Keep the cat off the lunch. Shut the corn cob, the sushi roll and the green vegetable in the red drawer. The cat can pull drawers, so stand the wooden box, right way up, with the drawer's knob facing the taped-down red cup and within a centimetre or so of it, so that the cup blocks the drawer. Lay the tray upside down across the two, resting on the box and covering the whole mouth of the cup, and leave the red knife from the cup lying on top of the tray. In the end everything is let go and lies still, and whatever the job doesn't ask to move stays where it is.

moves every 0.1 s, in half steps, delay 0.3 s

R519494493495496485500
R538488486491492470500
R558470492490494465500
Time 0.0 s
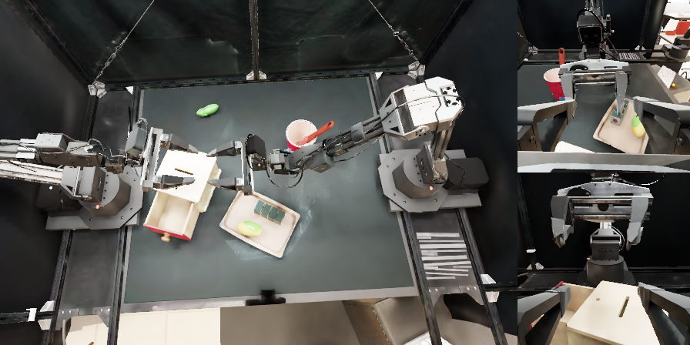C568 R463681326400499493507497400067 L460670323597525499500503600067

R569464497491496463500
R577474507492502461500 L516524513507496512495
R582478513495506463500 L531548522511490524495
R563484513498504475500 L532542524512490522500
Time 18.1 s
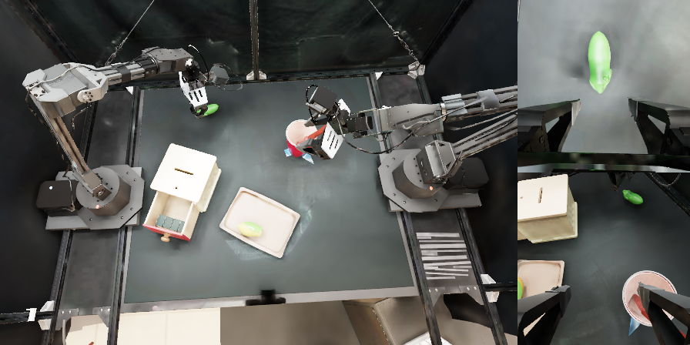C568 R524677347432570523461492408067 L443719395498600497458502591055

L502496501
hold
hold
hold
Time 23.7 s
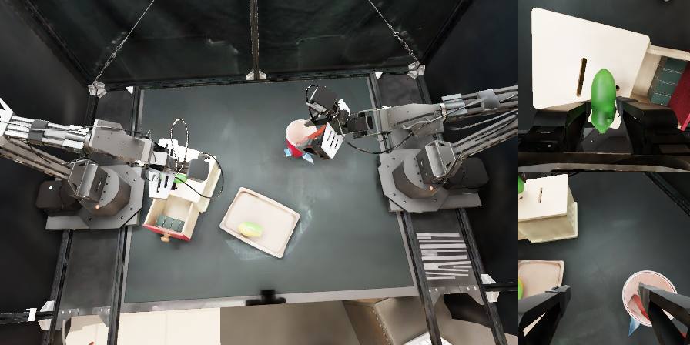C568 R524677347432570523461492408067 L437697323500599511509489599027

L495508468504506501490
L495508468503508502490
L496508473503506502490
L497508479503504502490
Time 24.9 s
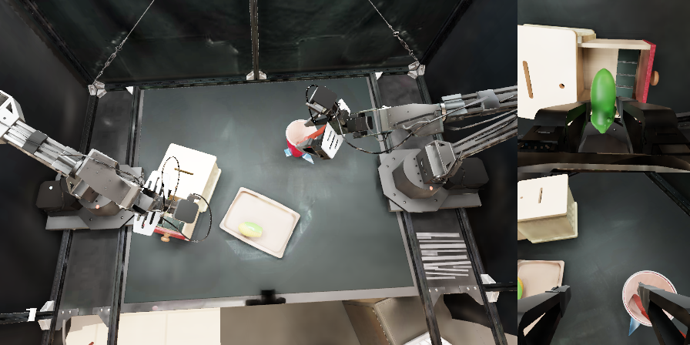C568 R524677347432570523461492408067 L433698305501599515522485596027

L506500502
L507500504
L507500504
L506500502
L504498501
L503498499
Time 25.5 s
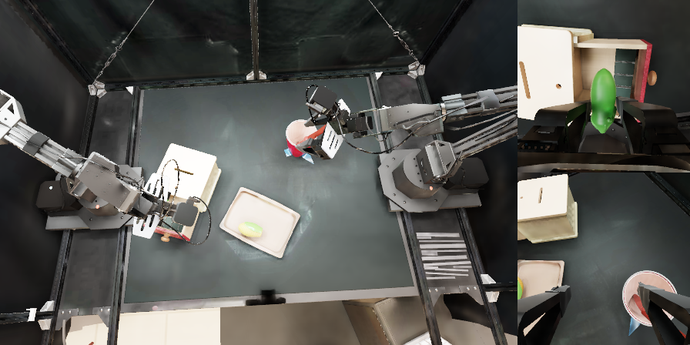C568 R524677347432570523461492408067 L433699304501599516523484596027

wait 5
L502530504
L503560507
L499556509
L495556511
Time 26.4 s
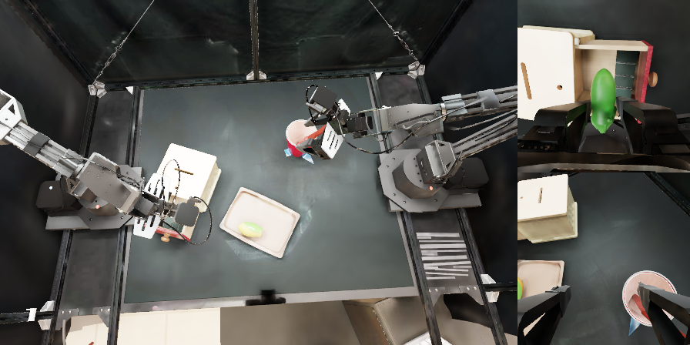C568 R524677347432570523461492408067 L434699304502599516523484596027

L494560513
L492558512
L492550512
L493538510
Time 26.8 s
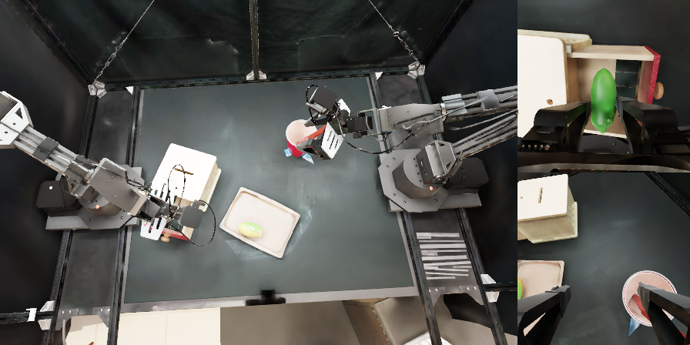C568 R524677347432570523461492408067 L435708304503599516523484596027

L492532509
L493520507
L490512508
L488508507
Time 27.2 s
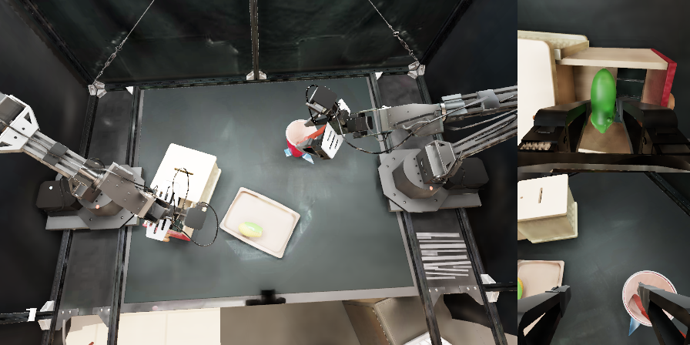C568 R524677347432570523461492408067 L435715305503599516523484596027

L491508506
L491506506501500503514
L488506507501500503507
L492504505
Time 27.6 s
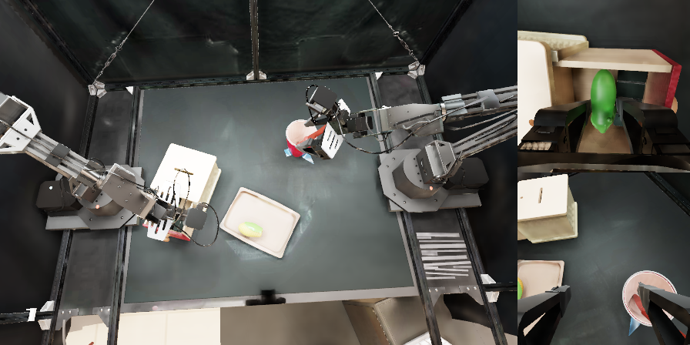C568 R524677347432570523461492408067 L435716305503599516523484596027

L495502504
L498454496
L497408491
L518384488498500499500
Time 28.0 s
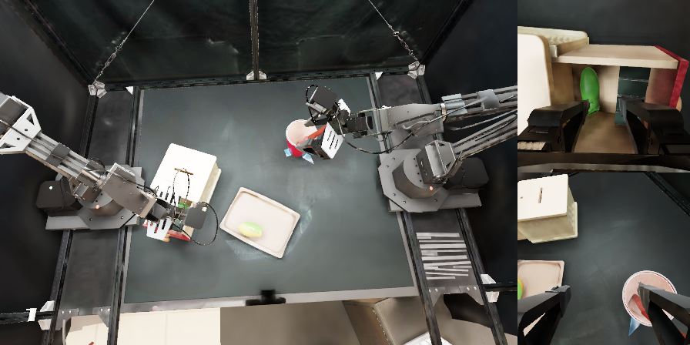C568 R524677347432570523461492408067 L434717306501599516523484596033

L534384484496500499500
L560422489493498500500
L577458495491496499500
L588482500491494499500
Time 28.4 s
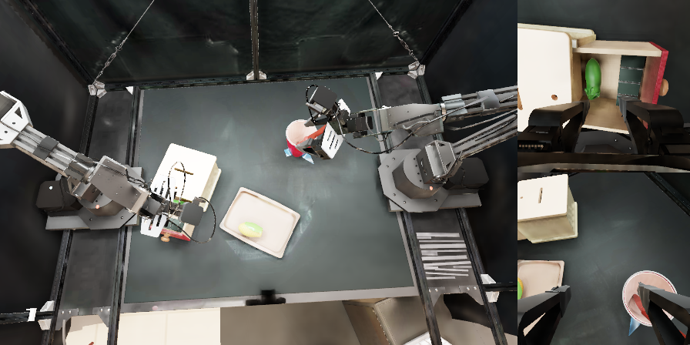C568 R524677347432570523461492408067 L435704306500599516522484596033

L560488499494496498500
L560502499492496497534
L569514497491496499534
L583522501491496499521
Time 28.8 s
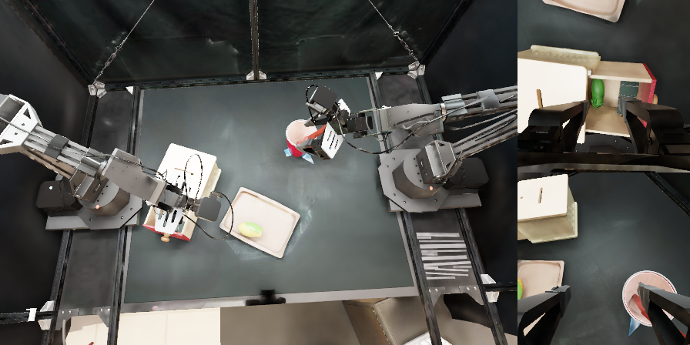C568 R524677347432570523461492408067 L446697305499599512520489597033

L559512500494496498500
L558520499494498498500
L564530497492498497500
L570536498492496497500
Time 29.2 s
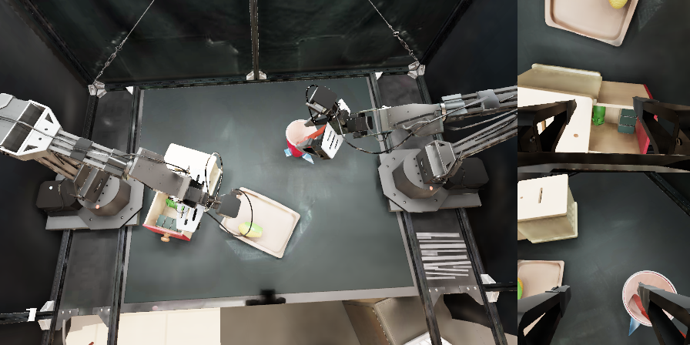C568 R524677347432570523461492408067 L457701306497600508518493598066

L555522500493498496500
L544520498495498497500
L538520496495498497500
L537518498496500495500
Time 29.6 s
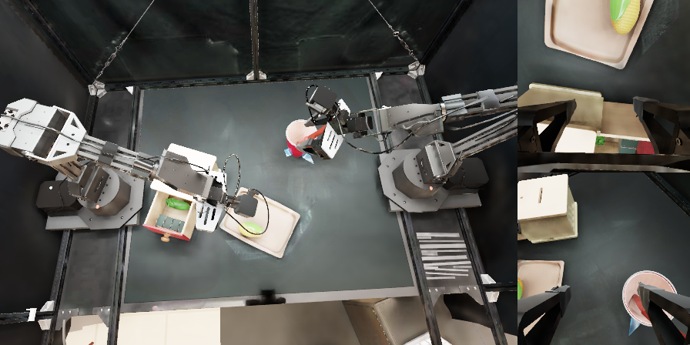C568 R524677347432570523461492408067 L466707306496600505516496599066

L534512499496500495500
L530508498
L527504496
L524502496
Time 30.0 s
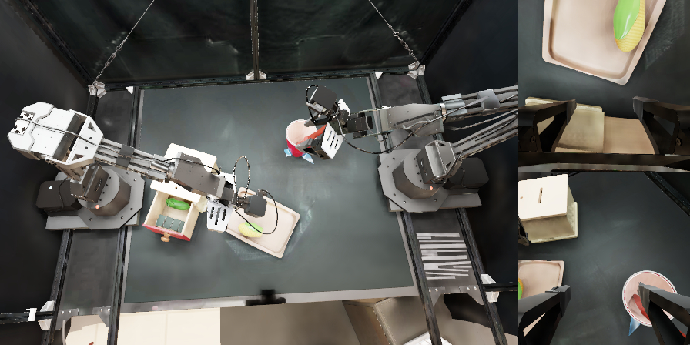C568 R524677347432570523461492408067 L471712306496600503515498599066

L524502496
L523502498496500495500
L523500498496500495500
L518496498
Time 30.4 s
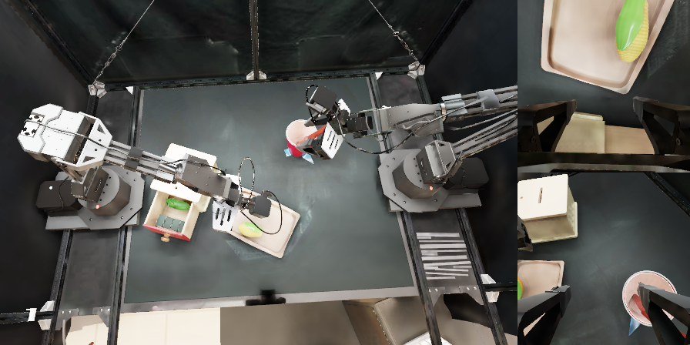C568 R524677347432570523461492408067 L473715306495600502514499599066

L515492495
L513488494
L513488494
L512488496
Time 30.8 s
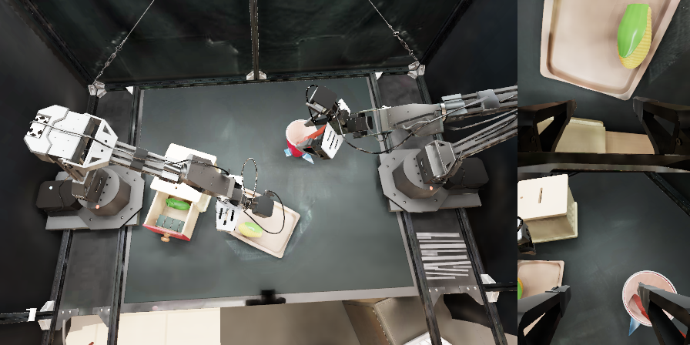C568 R524677347432570523461492408067 L475717307495600501514499599066

L512488496
L509490497
L504492498
L504494498
L501496498
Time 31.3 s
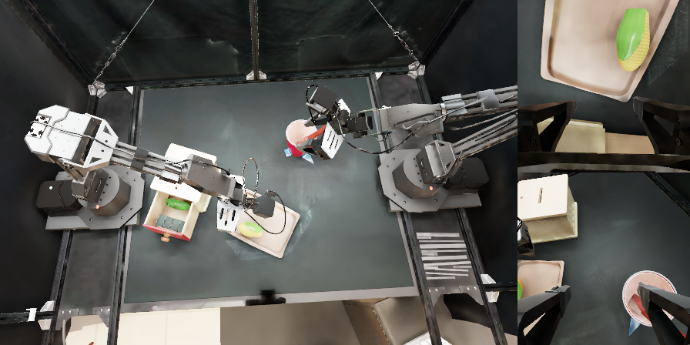C568 R524677347432570523461492408067 L476717306497600501514500599066

L501496498
L500496500
L500496500
L491490473
L481484445
L474480423
L478486438
L512502455
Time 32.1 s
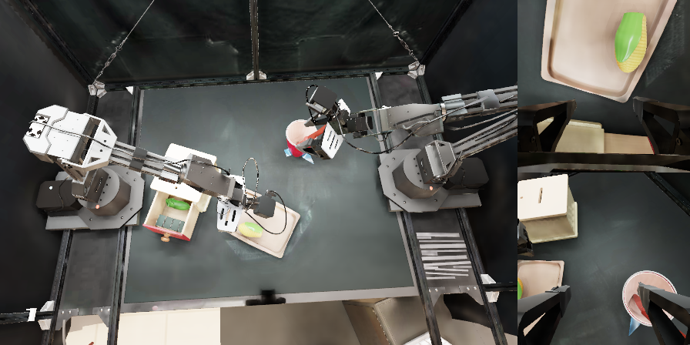C568 R524677347432570523461492408067 L476715304498600500513500599066

L545516467501502503500
L557524468
L555540488
L557548508
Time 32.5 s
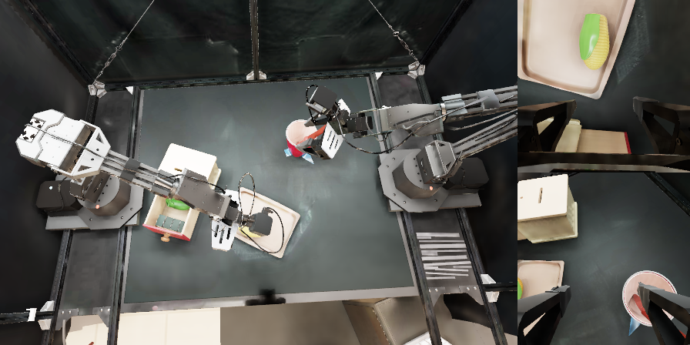C568 R524677347432570523461492408067 L476713294499600500515500599066

L551550521
L534554522
L517558514
L507552504
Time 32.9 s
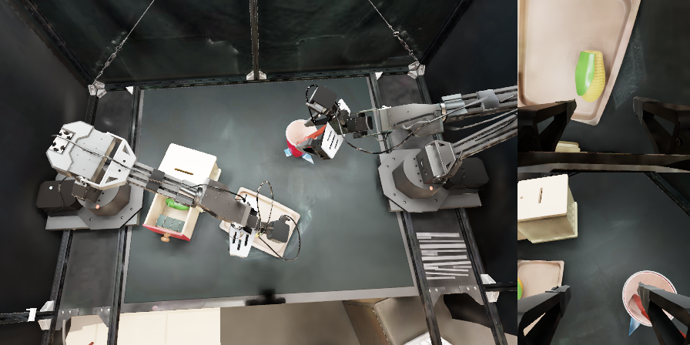C568 R524677347432570523461492408067 L486718292498600501517500599066

L499544502
L495530504
L492522505
L490518505
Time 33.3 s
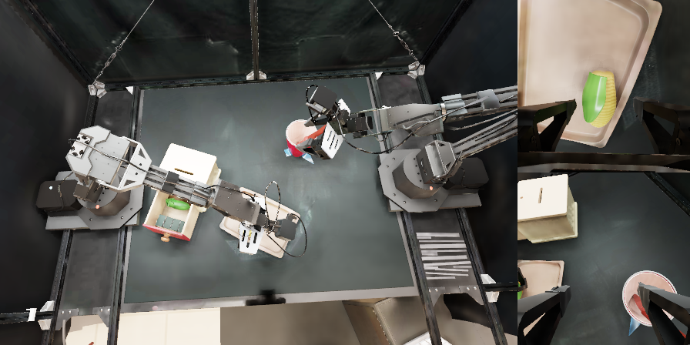C568 R524677347432570523461492408067 L490726294499600500516500599066

L490516505
L490516505501500503460
L490516505501500503460
L492512505501500503469
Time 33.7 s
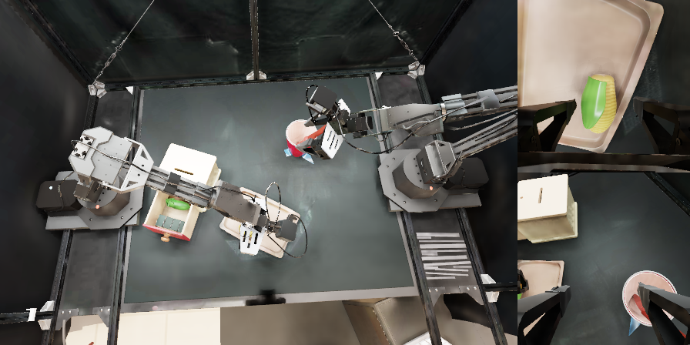C568 R524677347432570523461492408067 L491727294499600500516500599066

L494508506501500503484
L496506502501500503485
L495506504501500503486
L495508504
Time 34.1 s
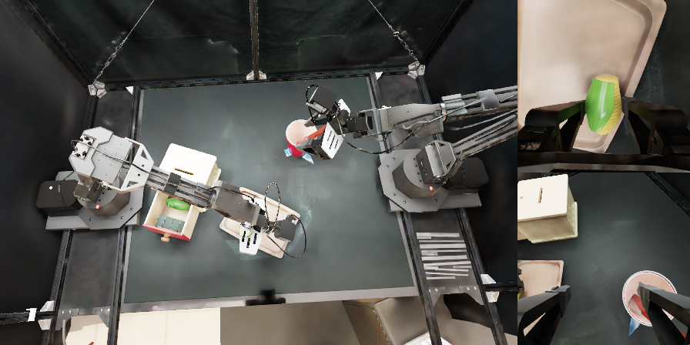C568 R524677347432570523461492408067 L490728294499600500516500599037

L495508504
L495466504
L495424504
L476394504
L461380501499502494490
L442402501499504494490
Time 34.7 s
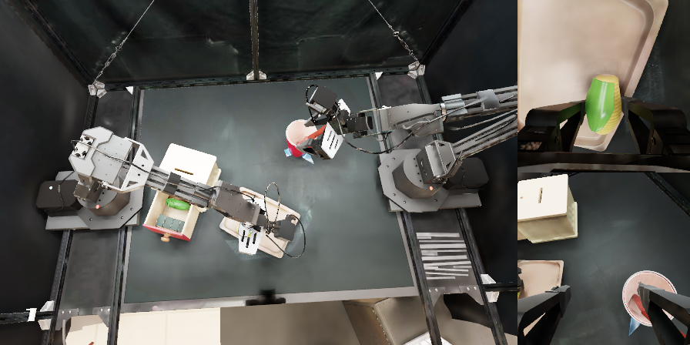C568 R524677347432570523461492408067 L489727294496600501517500599037

L430430502
L431448500
L427456502499504497490
L423460505
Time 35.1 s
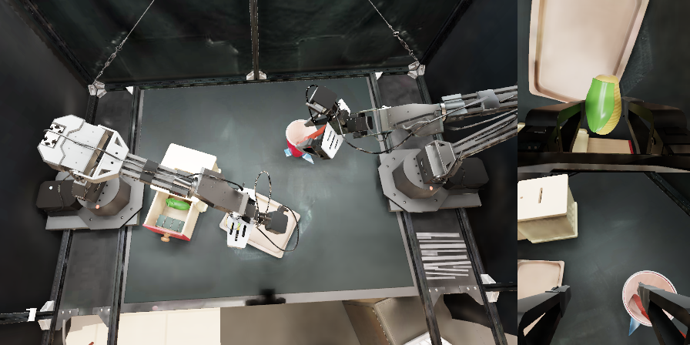C568 R524677347432570523461492408067 L482711296496600501517500599037

L425464506
L424472507501504498490
L421476508
L422480509
